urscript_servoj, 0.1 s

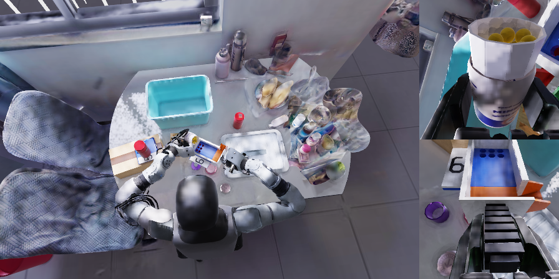R joints -24 -70 -6 -42 67 58 23, 250 -102 157, 45 63 -63, 83 -55 4, 22. L joints -59 63 -46 -25 -12 28 -14, 364 44 179, 72 -60 -35, -54 -18 -82, 46. Camera -21 -20 1068, 37 -2 -93, -8 -100 -1
servoj([-0.4260, -1.2189, -0.1011, -0.7358, 1.1613, 1.0142, 0.3972]) # right
rq_move(186) # right
servoj([-1.0384, 1.1032, -0.8072, -0.4385, -0.2074, 0.4955, -0.2508]) # left
rq_move(113) # left

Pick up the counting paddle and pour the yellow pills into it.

rq_move(255) # right
servoj([-1.0910, 1.1167, -0.8743, -0.4349, -0.1116, 0.4922, -0.2980]) # left
rq_move(255) # left
